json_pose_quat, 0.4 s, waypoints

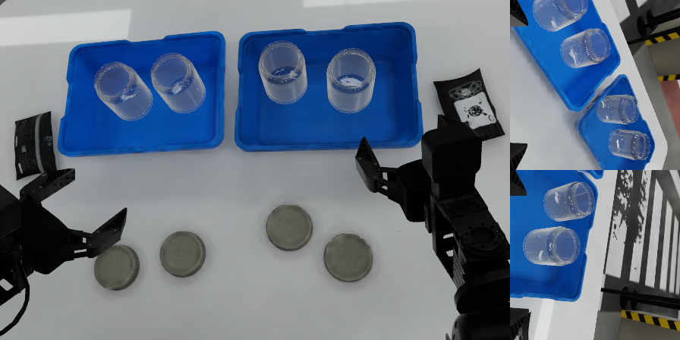R 417 -276 205, 84 24 -48, 28 -96 0, 100. L 333 144 198, 70 -41 -59, -56 -83 -8, 100. Camera 148 -190 841, 30 17 -94, 3 -99 -16
{"right": {"position": [0.417, -0.276, 0.205], "rotation": [0.071, -0.850, -0.121, -0.507], "gripper": 0.100}, "left": {"position": [0.333, 0.144, 0.198], "rotation": [0.097, 0.846, -0.278, 0.444], "gripper": 0.100}}

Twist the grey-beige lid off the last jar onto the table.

{"right": {"position": [0.357, -0.293, 0.235], "rotation": [0.045, -0.854, -0.075, -0.514]}, "left": {"position": [0.354, 0.256, 0.225], "rotation": [0.059, 0.857, -0.125, 0.496], "gripper": 0.099}}
